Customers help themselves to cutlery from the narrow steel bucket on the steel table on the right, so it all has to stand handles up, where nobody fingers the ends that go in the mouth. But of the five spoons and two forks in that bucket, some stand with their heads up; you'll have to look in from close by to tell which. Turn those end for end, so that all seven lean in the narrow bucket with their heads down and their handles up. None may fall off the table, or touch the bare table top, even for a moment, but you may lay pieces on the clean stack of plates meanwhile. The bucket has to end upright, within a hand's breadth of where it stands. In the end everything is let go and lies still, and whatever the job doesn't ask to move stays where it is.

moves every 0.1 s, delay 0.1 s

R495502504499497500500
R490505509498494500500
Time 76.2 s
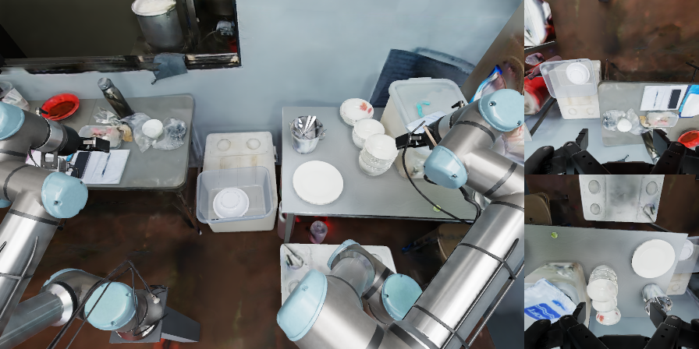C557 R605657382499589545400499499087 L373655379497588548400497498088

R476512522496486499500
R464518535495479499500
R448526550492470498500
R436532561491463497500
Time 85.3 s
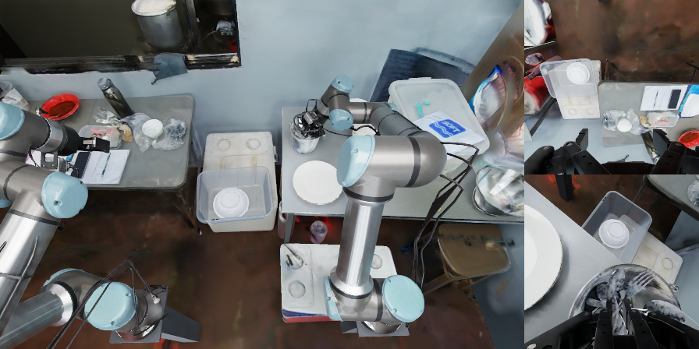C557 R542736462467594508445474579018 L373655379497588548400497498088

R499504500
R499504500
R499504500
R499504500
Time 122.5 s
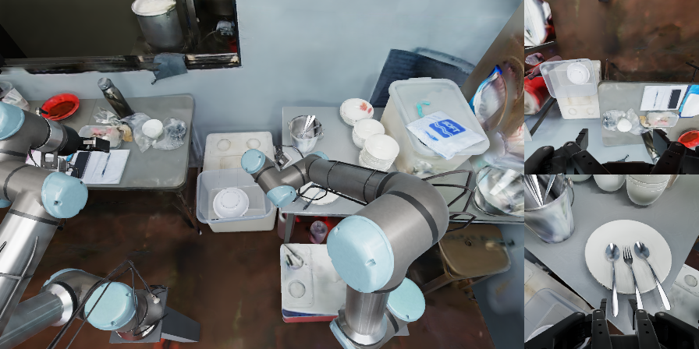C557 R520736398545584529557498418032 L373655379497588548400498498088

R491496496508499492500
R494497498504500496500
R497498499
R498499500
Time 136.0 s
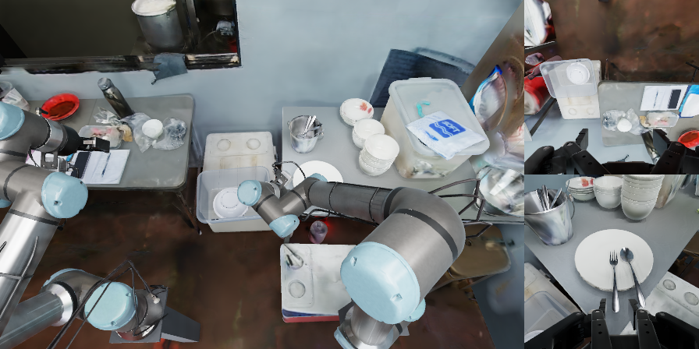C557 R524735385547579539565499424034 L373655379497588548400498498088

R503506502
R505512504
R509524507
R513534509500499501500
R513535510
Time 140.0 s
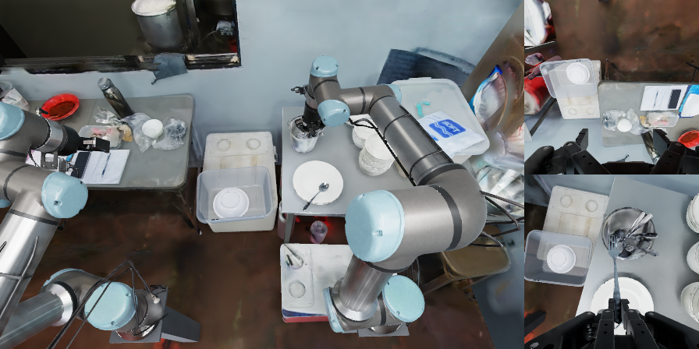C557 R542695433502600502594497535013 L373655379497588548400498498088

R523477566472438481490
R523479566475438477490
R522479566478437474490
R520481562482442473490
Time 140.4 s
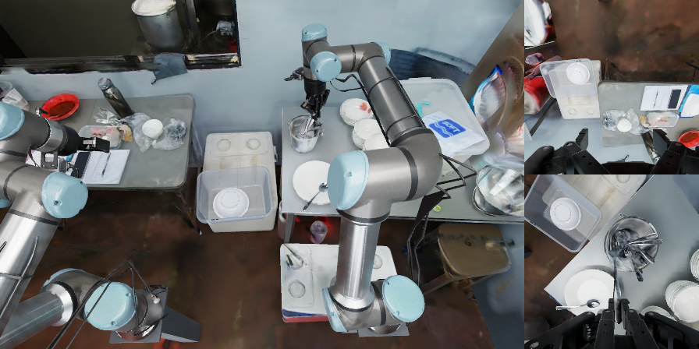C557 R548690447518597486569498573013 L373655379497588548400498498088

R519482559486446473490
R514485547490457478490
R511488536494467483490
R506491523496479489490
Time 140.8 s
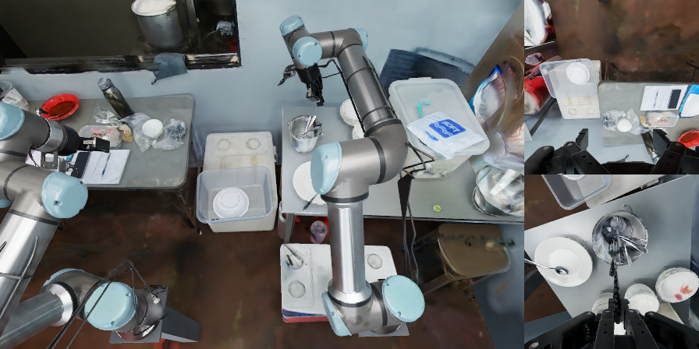C557 R553687461544589488529499596013 L373655379497588548400498498088

R503494514498487493490
R501496507499493496490
R500497503500497498490
R499498502
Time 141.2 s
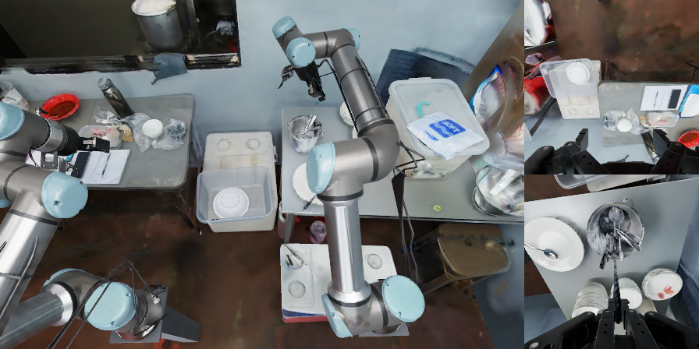C557 R555685465552585492516500599013 L373655379497588548400498498088

R499498501
hold
hold
hold
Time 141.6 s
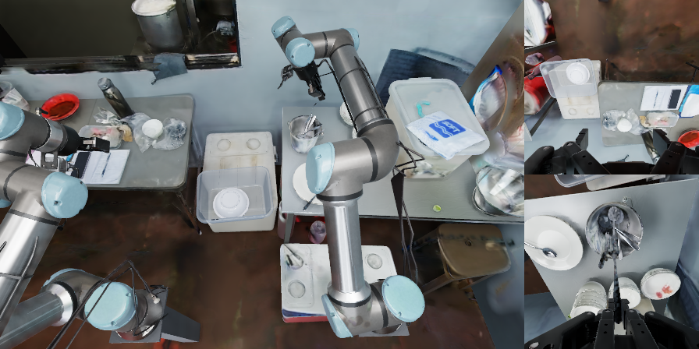C557 R554685466553585493515499599013 L373655379497588548400498498088

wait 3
R498507500499501498490
R496514501499503497490
R492529503499504495490
R488542504499505494490
R485553504499504496490
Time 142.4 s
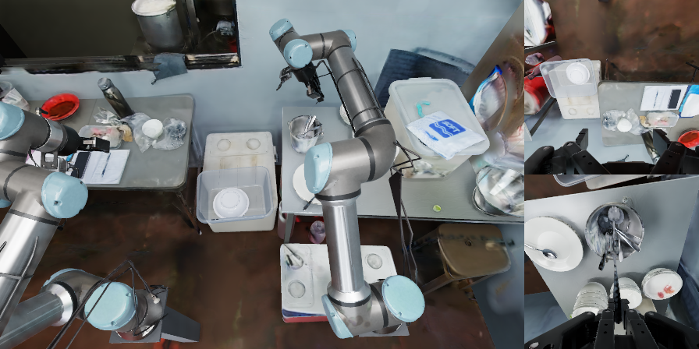C557 R553688466554584491517500599013 L373655379497588548400498498088

R482560504500503497490
R482561504
R482561503
R484554503
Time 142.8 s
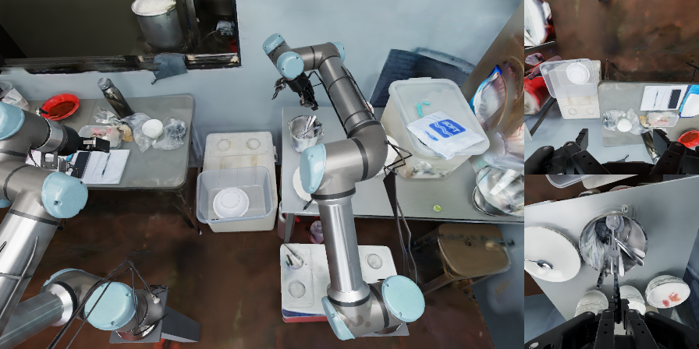C557 R550701467556582489520500598013 L373655379497588548400498498088

R486548502
R488540502
R490534501
R496529500500500503490
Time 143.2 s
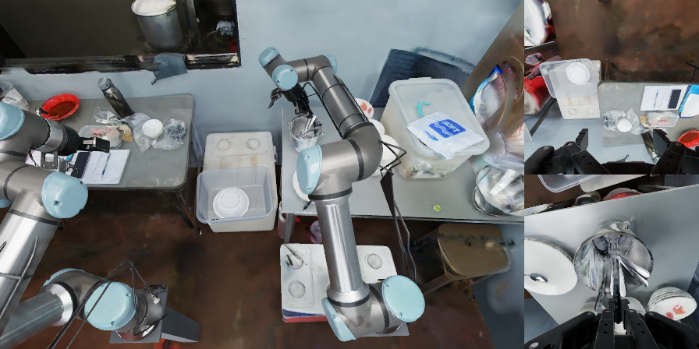C557 R546713468557582489520499598013 L373655379497588548400498498088

R501526499501500506490
R510523498502500512490
R518518498503500517490
R523514497503500520490
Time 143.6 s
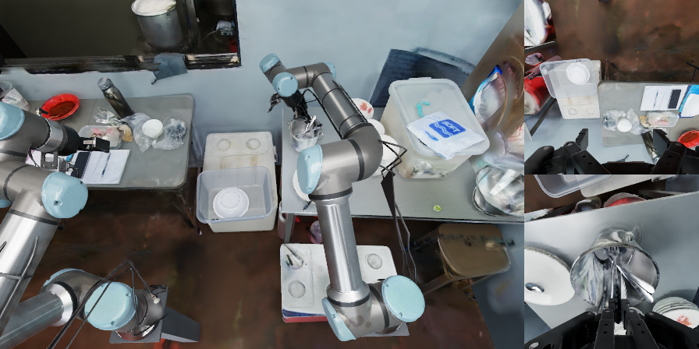C557 R546720468553584489520500598013 L373655379497588548400498498088

R526513496504500522490
R523511496504500521490
R520509497504500518490
R515506498503499513521
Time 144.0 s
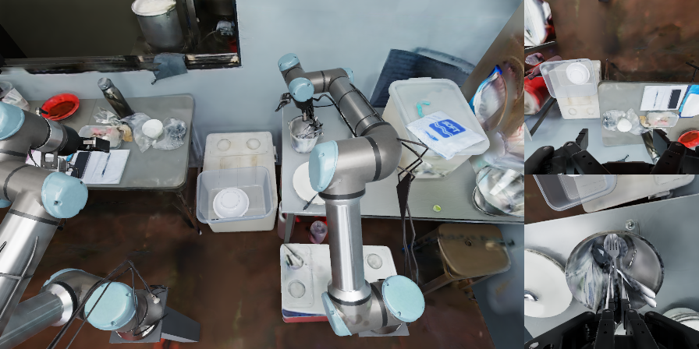C557 R551723467538592492520500598013 L373655379497588548400498498088

R510503499502499508521
R507501499501499505521
R504500500500500502521
R503499500500500501515
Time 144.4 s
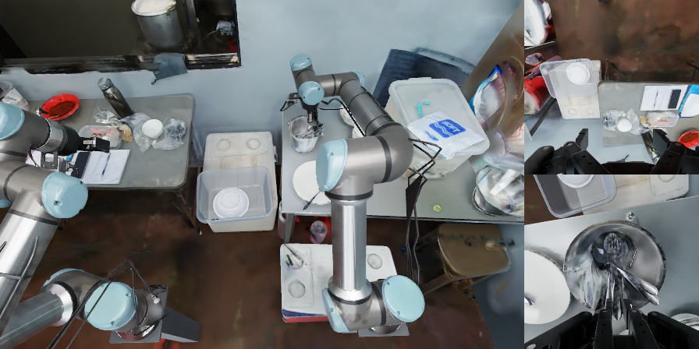C557 R554725466530595494520500598026 L373655379497588548400498498088

R502499500
hold
hold
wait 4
R498493501
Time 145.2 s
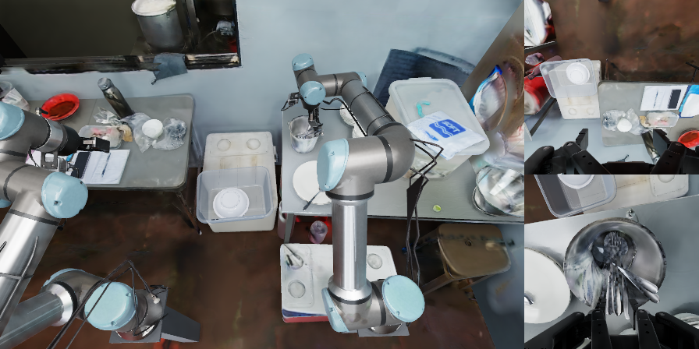C557 R554725466529595494520500598034 L373655379497588548400498498088

R497485501
R493465497501503502500
R489446493501506503500
R485450466504523510500
R483460442506538517500
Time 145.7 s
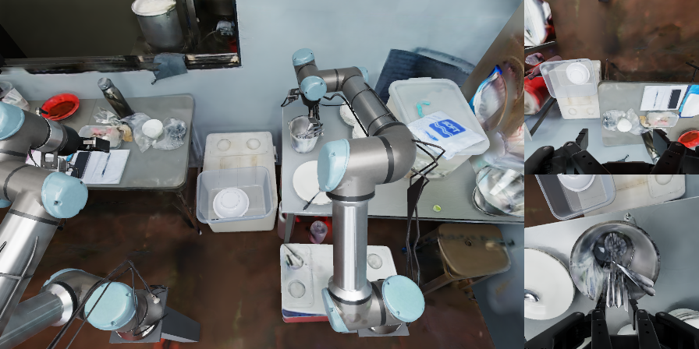C557 R553718465528596494522500598034 L373655379497588548400498498088

R483474420510552522500
R484486406514561525500
R484495400518566524500
R484501396521568523500
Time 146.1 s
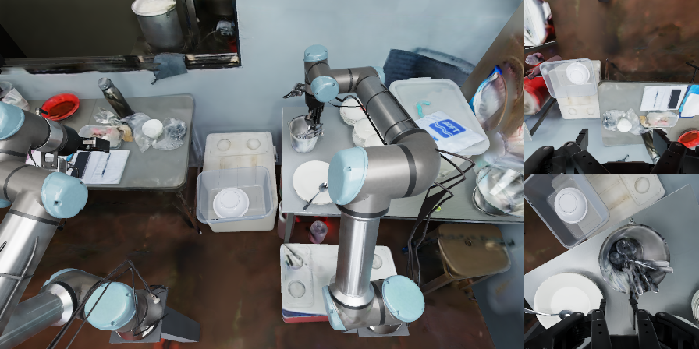C557 R548710446507600497563498578034 L373655379497588548400498498088

R484511395525569520500
R484519394527569517500
R484531394530569512500
R483541394531569509500
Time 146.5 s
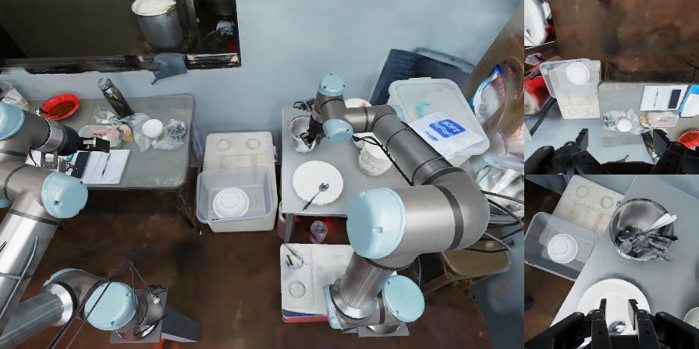C557 R544711425497599515593497537034 L373655379497588548400498498088

R484549394532569503500
R485554394533569499500
R487553399531565495500
R488552402530563492500
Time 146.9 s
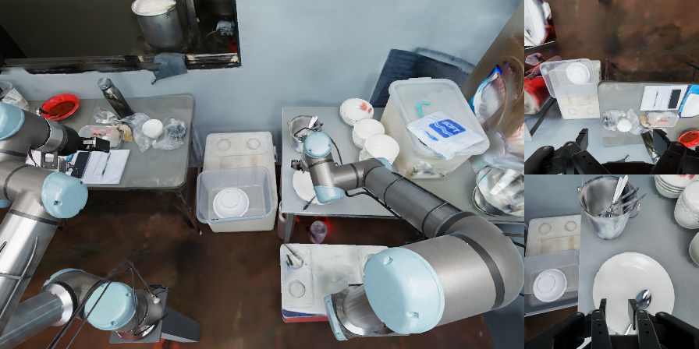C557 R539722401509593537598497483034 L373655379497588548400498498088

R491543418526553492500
R492536432522543492500
R495525451516531493500
R497515469511519495500
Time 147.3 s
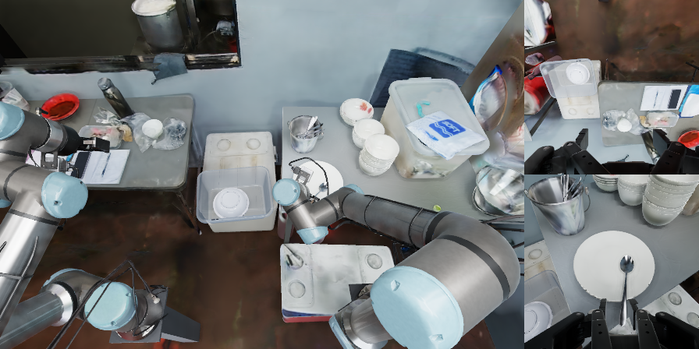C557 R536732382533584544582498443034 L373655379497588548400498498088

R498508483506510497500
R499504492503505498500
R499503496
R500502498
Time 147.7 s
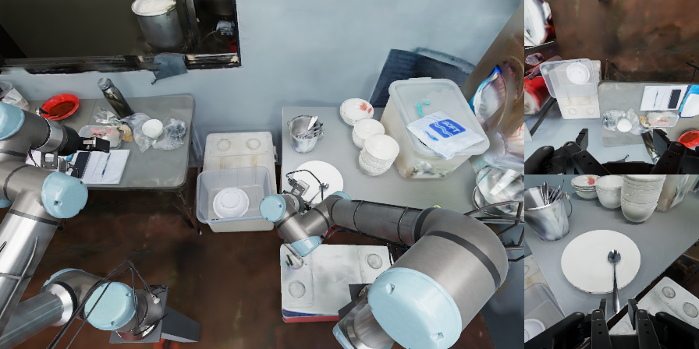C557 R535735377541579545574500433034 L373655379497588548400498498088

hold
hold
hold
hold
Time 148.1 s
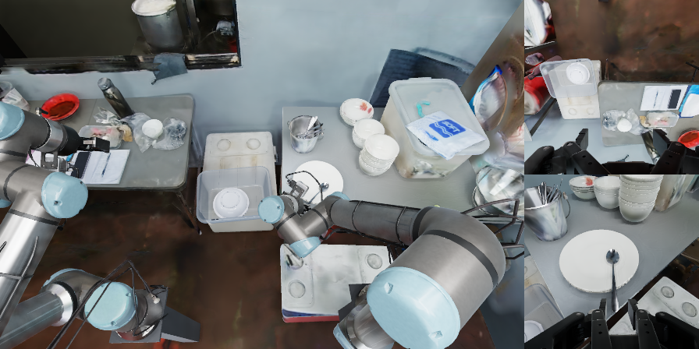C557 R535735376542579545574499432034 L373655379497588548400498498088

hold
R502505503
R504511505
R507523509
R511534511500499500500
R511535511
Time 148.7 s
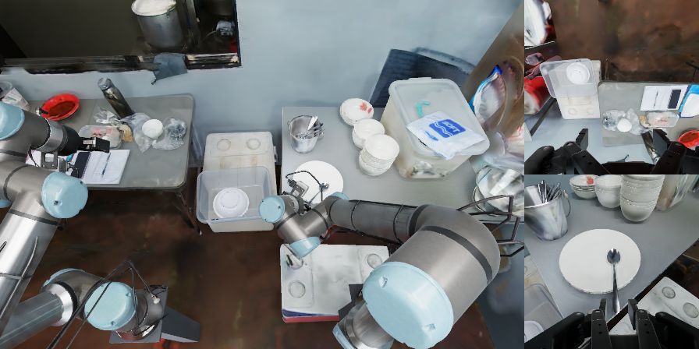C557 R536737377542579545574499433034 L373655379497588548400498498088

R511533510
R509529508
R508526506
R506523505
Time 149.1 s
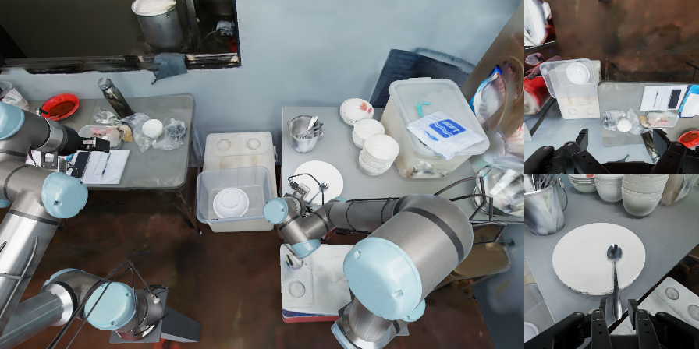C557 R538745380542579546575499433034 L373655379497588548400498498088

R505520504
R504515503500500500466
R503511502500500500466
R502507501500500500466
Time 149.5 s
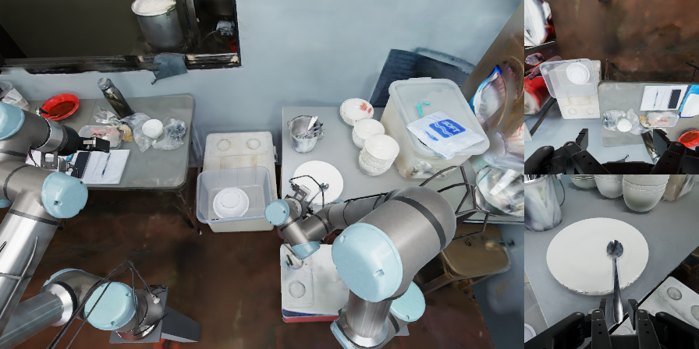C557 R539750381541579546575499433034 L373655379497588548400498498088

R502504500
R502503500500500500478
R501502499500500500487
R501502499500500500487
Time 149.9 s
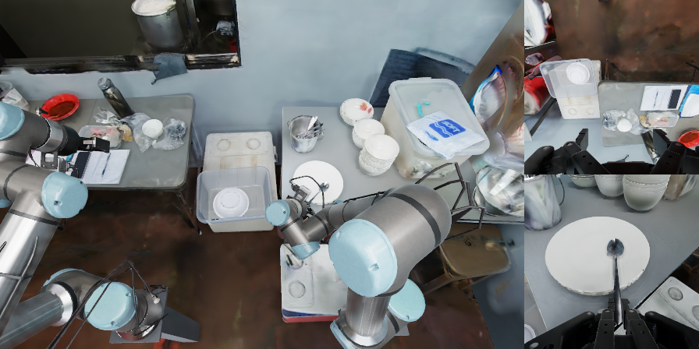C557 R540751382541579546575500434013 L373655379497588548400498498088

R501501499500500500487
R501501499
hold
hold
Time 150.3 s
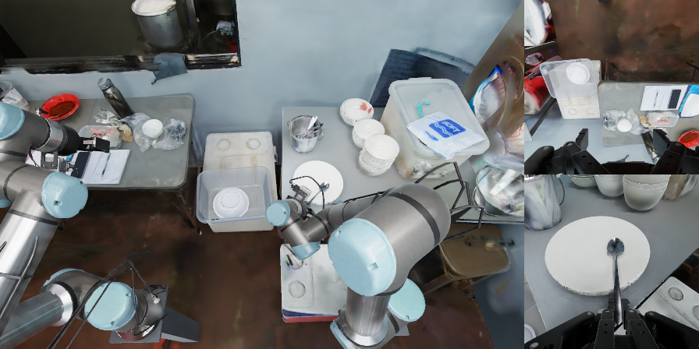C557 R540751382541579546575500434013 L373655379497588548400498498088

R501495499
R501488499
R502471502498498501490
R502454507497496502490
R504436522493489505490
R506424535489482508490
